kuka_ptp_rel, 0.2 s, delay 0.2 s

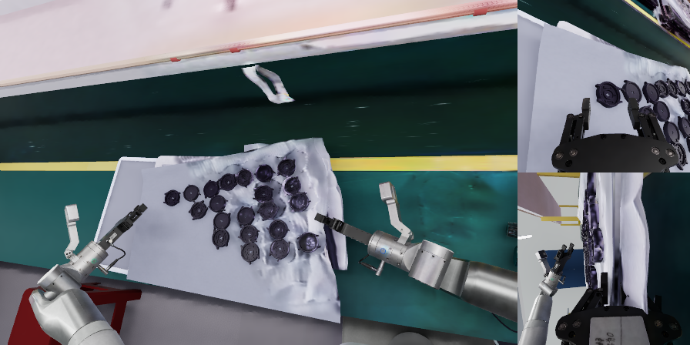R joints 33 25 -78 -106 123 -6 -11, 327 200 107, 36 91 -20, 0 -21 -98, 13. L joints 41 73 -47 -42 -61 37 -77, 306 696 181, 85 -31 -43, -1 -82 57, 45. Camera 157 -7 945, 30 40 -87, 14 -91 -38

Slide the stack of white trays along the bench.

R: PTP_REL {A1 -0.28, A2 2.69, A3 0.44, A4 -1.49, A5 0.50, A6 0.79, A7 0.90}
R: GRIP(0.0)
L: PTP_REL {A1 -3.08, A2 1.77, A3 8.34, A4 3.01, A5 -4.15, A6 -2.61, A7 -0.50}
L: GRIP(45.2)
